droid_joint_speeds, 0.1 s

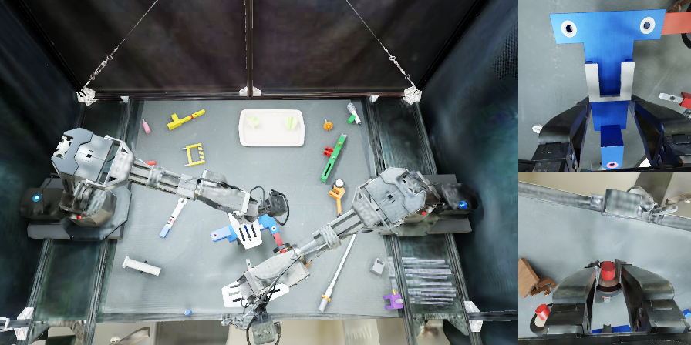R joints 28 36 -24 2 75 -72, -251 -8 83, -4 1 -100, -19 98 2, 16. L joints -11 25 -4 0 69 -32, -88 28 84, 0 0 -100, -94 -35 0, 44. Camera -319 -5 974, 41 -2 -91, -2 -100 2

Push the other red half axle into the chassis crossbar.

[0.03, -0.15, 0.10, 0.04, 0.07, 0.15, 1.00, 0.00, 0.00, 0.00, 0.00, 0.00, 0.00, 1.00]
